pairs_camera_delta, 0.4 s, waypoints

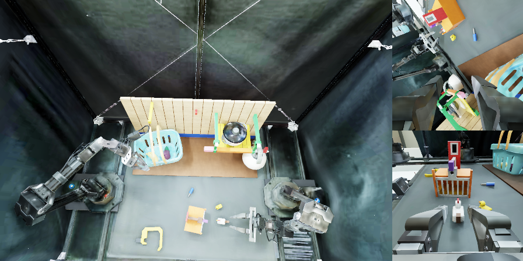R 173 441 1082, -98 -5 19, 13 -89 44, 33. L -222 161 999, 76 49 42, -36 -22 91, 39. Camera 1228, 2 -44 -90

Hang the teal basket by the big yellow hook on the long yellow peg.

R: position x=+0 y=+0 z=+0 grip=+1 | L: position x=+100 y=+134 z=-37 rotation rx=-28.1 ry=-5.7 rz=-8.0 grip=+1
